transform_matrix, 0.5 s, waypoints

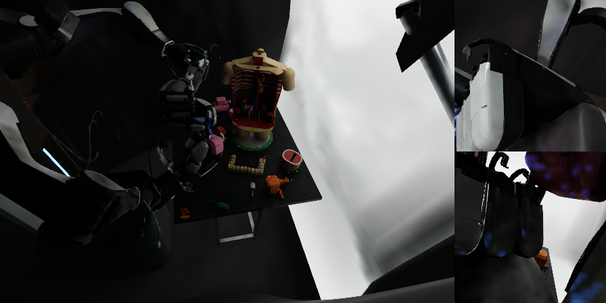R 397 -168 207, 62 -56 55, -76 -61 24, 41, tips 50 112 75, 54 47 80, 28 80 14, 41 79 -2, 54 79 -14. L 391 -152 254, 38 -75 -54, -79 -56 22, 17, tips 39 -95 72, 39 -51 74, 23 -73 15, 37 -72 0, 52 -72 -12. Camera 352 -564 630, 14 64 -76, 97 -23 -2
right matrix: -0.198 -0.758 0.622 0.397 0.571 -0.605 -0.555 -0.168 0.797 0.245 0.552 0.207; gripper: 0.041; thumb: 0.050 0.112 0.075; index: 0.054 0.047 0.080; middle: 0.028 0.080 0.014; ring: 0.041 0.079 -0.002; little: 0.054 0.079 -0.014
left matrix: 0.471 -0.795 0.382 0.391 -0.340 -0.564 -0.753 -0.152 0.814 0.225 -0.536 0.254; gripper: 0.017; thumb: 0.039 -0.095 0.072; index: 0.039 -0.051 0.074; middle: 0.023 -0.073 0.015; ring: 0.037 -0.072 0.000; little: 0.052 -0.072 -0.012

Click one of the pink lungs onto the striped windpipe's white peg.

right matrix: -0.214 -0.759 0.615 0.397 0.572 -0.608 -0.551 -0.167 0.792 0.234 0.564 0.208; gripper: 0.025
left matrix: 0.516 -0.739 0.434 0.388 -0.331 -0.639 -0.695 -0.153 0.790 0.215 -0.574 0.249; gripper: 0.000
